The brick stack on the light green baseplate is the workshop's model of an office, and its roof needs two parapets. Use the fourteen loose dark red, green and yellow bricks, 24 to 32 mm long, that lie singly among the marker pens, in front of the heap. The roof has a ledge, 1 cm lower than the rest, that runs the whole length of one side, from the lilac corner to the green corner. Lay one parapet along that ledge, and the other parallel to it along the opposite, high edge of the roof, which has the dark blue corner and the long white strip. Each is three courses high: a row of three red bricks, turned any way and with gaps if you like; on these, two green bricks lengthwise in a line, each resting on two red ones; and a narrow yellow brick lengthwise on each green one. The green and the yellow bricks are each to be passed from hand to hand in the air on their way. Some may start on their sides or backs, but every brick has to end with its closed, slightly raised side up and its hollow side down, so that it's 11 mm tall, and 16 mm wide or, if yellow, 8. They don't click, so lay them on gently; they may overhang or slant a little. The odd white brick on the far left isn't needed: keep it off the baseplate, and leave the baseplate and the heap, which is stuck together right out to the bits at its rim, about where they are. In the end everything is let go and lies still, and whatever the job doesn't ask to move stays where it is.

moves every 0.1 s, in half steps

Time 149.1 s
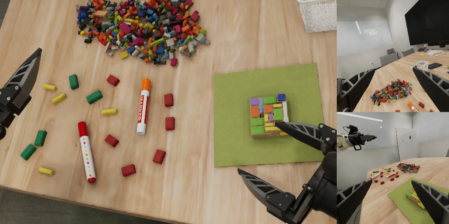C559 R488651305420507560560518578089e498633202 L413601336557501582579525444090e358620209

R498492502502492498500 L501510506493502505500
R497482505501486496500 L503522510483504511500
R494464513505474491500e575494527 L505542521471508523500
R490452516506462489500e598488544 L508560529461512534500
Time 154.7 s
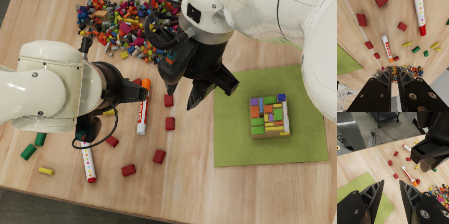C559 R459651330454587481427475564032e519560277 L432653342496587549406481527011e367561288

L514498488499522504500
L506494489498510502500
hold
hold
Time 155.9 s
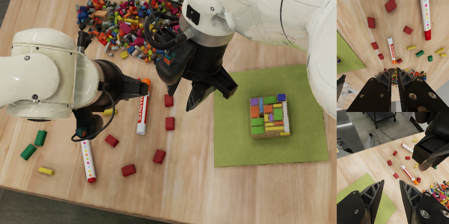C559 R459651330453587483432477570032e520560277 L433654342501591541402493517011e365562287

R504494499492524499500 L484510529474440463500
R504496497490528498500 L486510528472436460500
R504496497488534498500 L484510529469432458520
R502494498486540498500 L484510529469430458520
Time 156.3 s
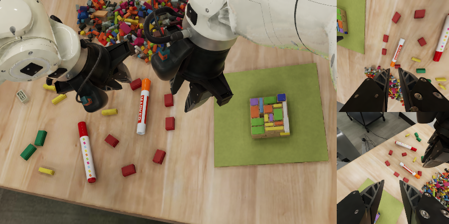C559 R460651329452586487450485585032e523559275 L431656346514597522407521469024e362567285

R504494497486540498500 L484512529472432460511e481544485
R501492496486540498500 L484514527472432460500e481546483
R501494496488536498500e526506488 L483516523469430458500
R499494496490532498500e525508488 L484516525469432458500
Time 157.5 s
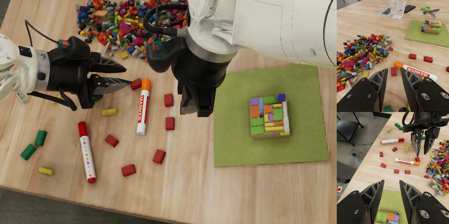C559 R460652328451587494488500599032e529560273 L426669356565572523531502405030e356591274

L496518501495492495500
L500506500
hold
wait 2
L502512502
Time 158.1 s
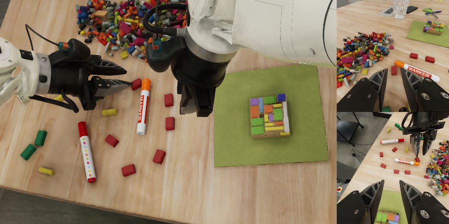C559 R460652328451587494488500599032e529560273 L426671356566571524533501406030e357593274

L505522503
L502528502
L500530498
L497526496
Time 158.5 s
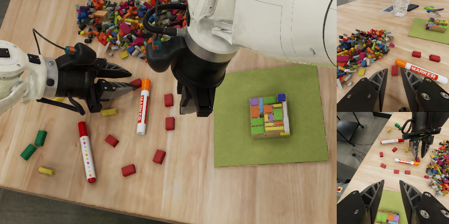C559 R460652328451587494488500599032e529560273 L427675357566571524533500406030e359595274

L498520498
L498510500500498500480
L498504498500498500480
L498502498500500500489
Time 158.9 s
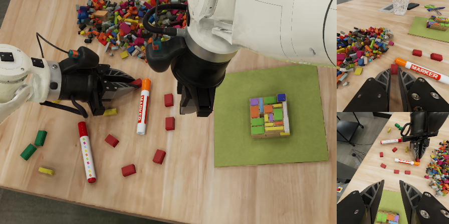C559 R460652328451587494488500599032e529560273 L427677357566571524533500406015e360596274

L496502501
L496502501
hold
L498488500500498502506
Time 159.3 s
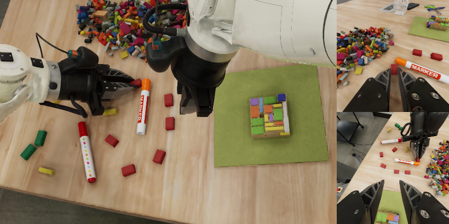C559 R460652328451587494488500599032e529560273 L427677356566571524534500406015e360595274

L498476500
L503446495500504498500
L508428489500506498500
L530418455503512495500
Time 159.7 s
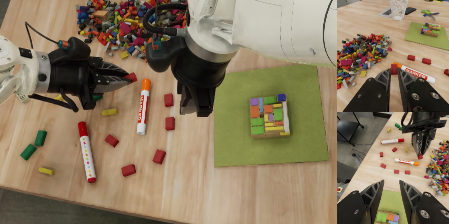C559 R460652328451587494488500599032e529560273 L428666354567571522531500405015e355592273

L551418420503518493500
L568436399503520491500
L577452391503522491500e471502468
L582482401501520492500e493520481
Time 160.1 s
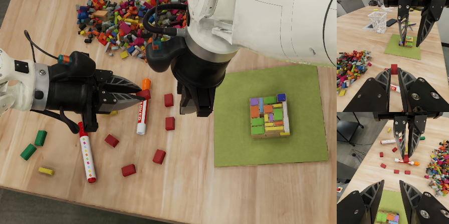C559 R460652328451587494488500599032e529560273 L442655334573567514518501402015e348590267

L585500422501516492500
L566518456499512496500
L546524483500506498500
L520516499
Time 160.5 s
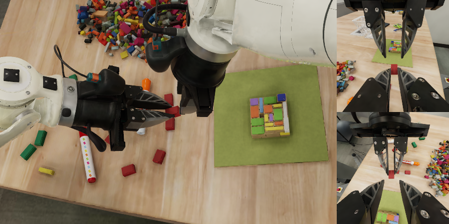C559 R460652328451587494488500599032e529560273 L453657327576565509512500401015e350594267

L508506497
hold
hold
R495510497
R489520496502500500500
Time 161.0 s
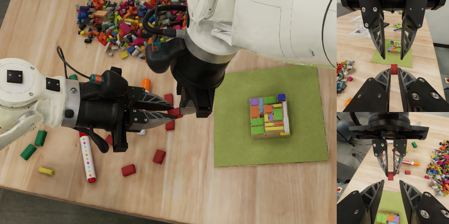C559 R459653328450587494488500599032e528561273 L454658327576565509512500401015e351594268

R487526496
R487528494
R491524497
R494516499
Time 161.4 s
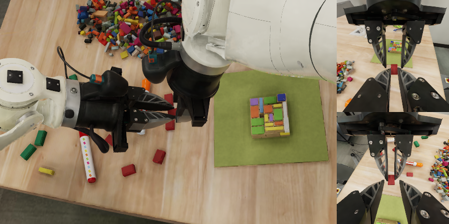C559 R456657327450587494488499599032e527563274 L454658327576565509511500401015e351594268

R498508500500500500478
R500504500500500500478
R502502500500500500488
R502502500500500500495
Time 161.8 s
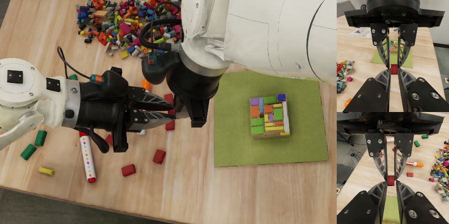C559 R456658328450587494488499599015e526563274 L454658327576565509511500401015e351594268

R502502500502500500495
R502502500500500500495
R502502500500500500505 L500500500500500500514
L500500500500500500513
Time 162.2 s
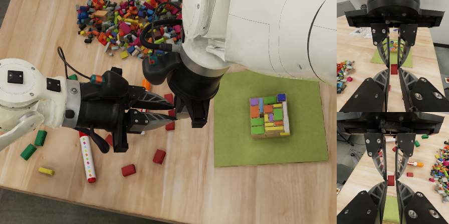C559 R456658328450587495488499599015e526564274 L454658327576565509511501401023e351594268

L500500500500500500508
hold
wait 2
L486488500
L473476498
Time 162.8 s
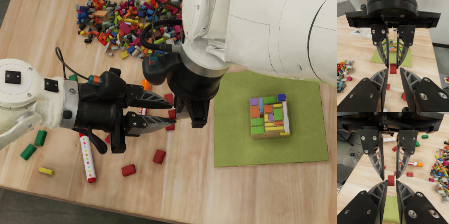C559 R456658328450587495488499599015e527563274 L452657326576565509511500401027e349593267

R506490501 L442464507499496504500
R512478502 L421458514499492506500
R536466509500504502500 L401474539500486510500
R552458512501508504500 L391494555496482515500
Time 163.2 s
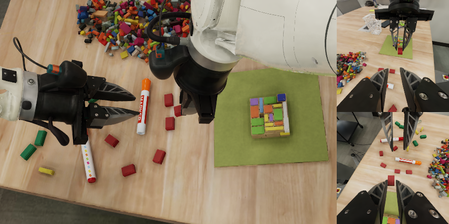C559 R461654328450586495490499599015e530562272 L436652330571569512518499402027e343587263

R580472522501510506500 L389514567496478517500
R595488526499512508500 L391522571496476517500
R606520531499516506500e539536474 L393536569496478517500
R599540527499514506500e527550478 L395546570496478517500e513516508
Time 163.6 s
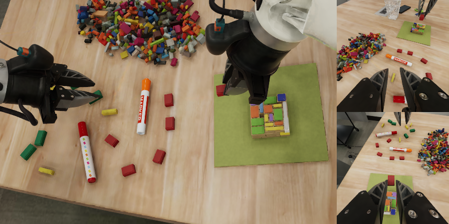C559 R481654333445584500498499600015e538564267 L413657345559578521533500406027e342585263

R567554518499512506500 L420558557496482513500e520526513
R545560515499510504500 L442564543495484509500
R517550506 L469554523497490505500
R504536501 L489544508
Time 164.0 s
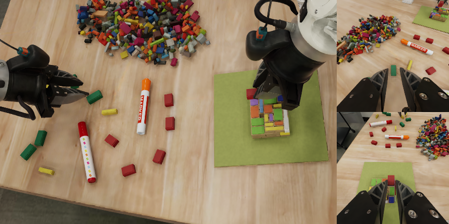C559 R489665335443582502503500600015e538572266 L403668352553581524542500409027e346589266

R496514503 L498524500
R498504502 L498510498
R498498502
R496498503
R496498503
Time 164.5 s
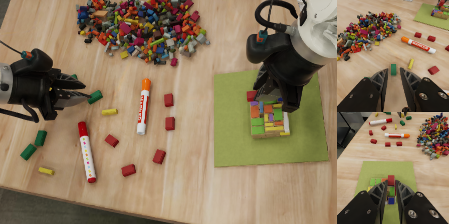C559 R489666335443582502503500600015e537573267 L403671352553581524542500409027e347590266

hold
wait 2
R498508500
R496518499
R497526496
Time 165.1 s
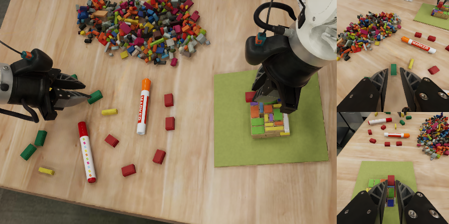C559 R488668336443582502503500600015e536575267 L403671352553581524542500409027e347590266

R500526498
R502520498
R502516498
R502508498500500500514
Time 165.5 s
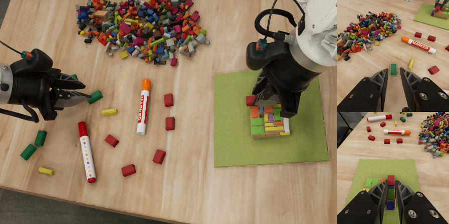C559 R488671336443582502503500600017e535577268 L403671352553581524542500409027e347590266

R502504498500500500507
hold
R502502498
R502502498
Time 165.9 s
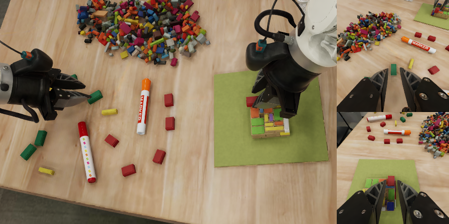C559 R488671336442582502503499600022e535577268 L403671352553581524542500409027e347590266

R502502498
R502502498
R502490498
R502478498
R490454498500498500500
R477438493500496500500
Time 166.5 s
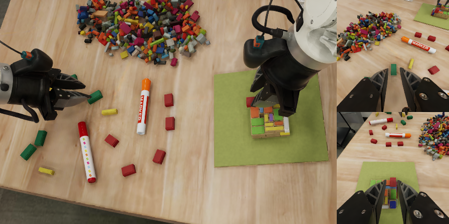C559 R487666334443582501503500600022e537573267 L403671352553581524542500409027e347590266

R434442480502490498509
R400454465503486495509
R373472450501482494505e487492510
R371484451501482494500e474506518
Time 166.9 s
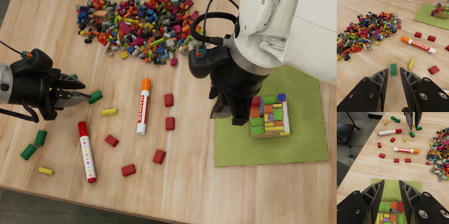C559 R468659327447585497494499600030e536568268 L403671352553581524542500409027e347590266

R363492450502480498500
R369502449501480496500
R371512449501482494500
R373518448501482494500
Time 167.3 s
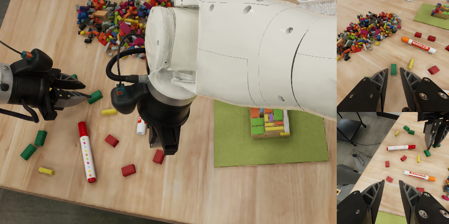C559 R441660317451587492481499598030e525571274 L403671352553581524542500409027e347590266

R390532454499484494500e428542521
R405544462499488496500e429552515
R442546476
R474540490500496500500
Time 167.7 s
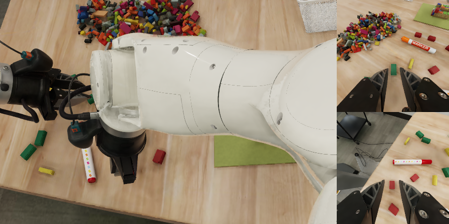C559 R425668310454588488474500597030e513578277 L403671352553581524542500409027e347590266

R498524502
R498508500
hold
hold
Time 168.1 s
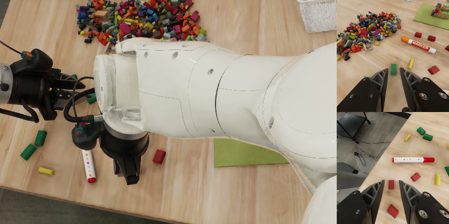C559 R425670311454588488474499597030e511579277 L403671352553581524542500409027e347590266

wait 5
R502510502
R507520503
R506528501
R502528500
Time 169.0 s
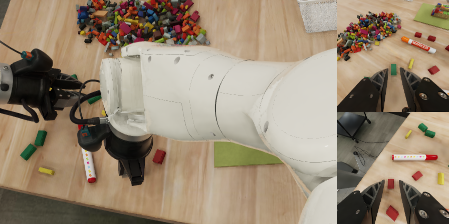C559 R426674311454588488473499596030e510581277 L403671352553581524542500409027e347590266

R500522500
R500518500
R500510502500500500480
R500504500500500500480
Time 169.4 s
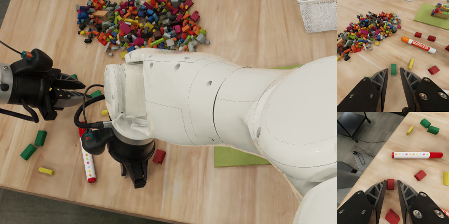C559 R426677311454588488473500596019e509583276 L403671352553581524542500409027e347590266

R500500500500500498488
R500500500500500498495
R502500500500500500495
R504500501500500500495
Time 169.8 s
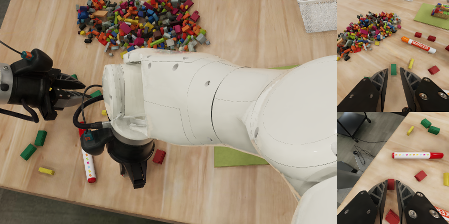C559 R425677311454588487473500596015e509582277 L403671352553581524542500409027e347590266

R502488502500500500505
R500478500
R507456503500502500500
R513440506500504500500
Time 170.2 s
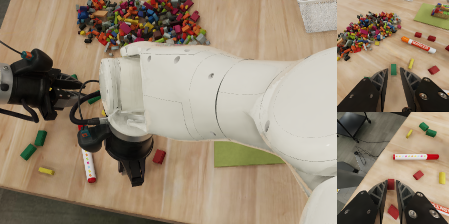C559 R427672311455588488474500597015e513580276 L403671352553581524542500409027e347590266

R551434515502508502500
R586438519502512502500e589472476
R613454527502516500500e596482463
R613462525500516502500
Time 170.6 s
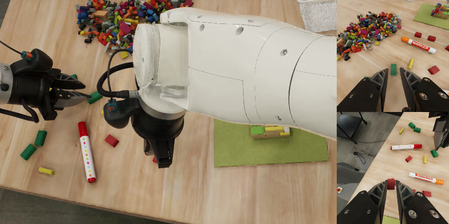C559 R445661315454588492483500599015e528574272 L403671352553581524542500409027e347590266

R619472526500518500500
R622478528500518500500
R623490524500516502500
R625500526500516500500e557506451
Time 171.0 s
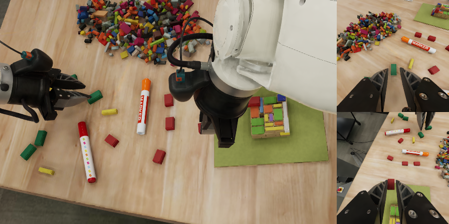C559 R471658320453588498495500600015e542571263 L403671352553581524542500409027e347590266

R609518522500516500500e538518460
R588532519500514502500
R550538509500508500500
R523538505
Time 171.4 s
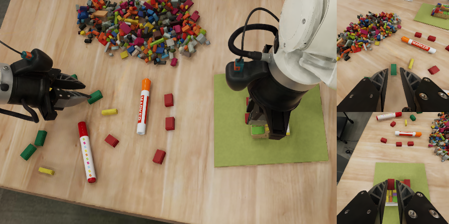C559 R486664323453588502503499600015e547574258 L403671352553581524542500409027e347590266

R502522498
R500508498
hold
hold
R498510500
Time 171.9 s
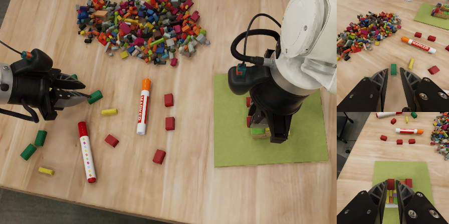C559 R486666323453588502503499600015e546575258 L403671352553581524542500409027e347590266

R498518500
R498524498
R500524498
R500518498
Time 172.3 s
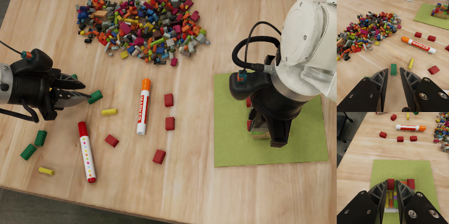C559 R486670323453588502503499600015e545577259 L403671352553581524542500409027e347590266

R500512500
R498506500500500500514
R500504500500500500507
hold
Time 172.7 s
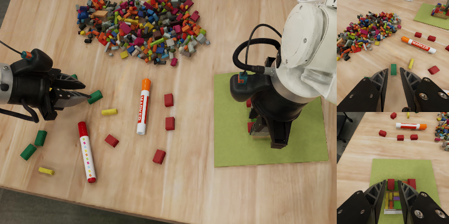C559 R486671323453588502503499600023e545578259 L403671352553581524542500409027e347590266

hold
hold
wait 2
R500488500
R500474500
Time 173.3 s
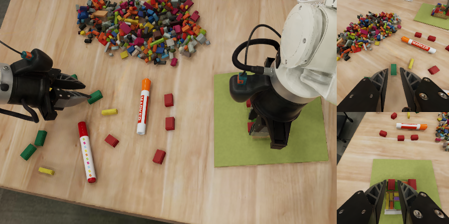C559 R486671323453588502502500600022e545577259 L403671352553581524542500409027e347590266

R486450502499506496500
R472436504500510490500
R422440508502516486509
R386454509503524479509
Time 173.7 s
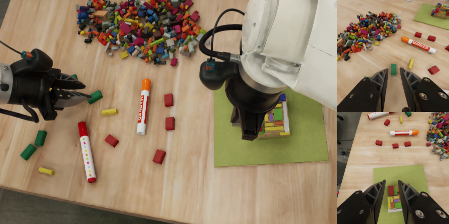C559 R477661324463593506515499599027e543574261 L403671352553581524542500409027e347590266

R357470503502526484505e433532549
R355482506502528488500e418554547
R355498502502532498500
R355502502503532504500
